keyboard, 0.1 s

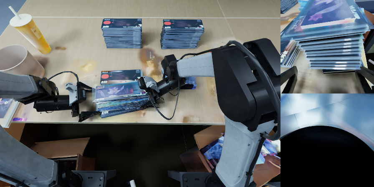R 0 519 248, -83 51 -24, -27 2 96, 75. L -187 503 232, 86 44 25, 24 9 -97, 98. Camera 544, 0 88 47, 100 0 0

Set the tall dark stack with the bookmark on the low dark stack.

R> x26
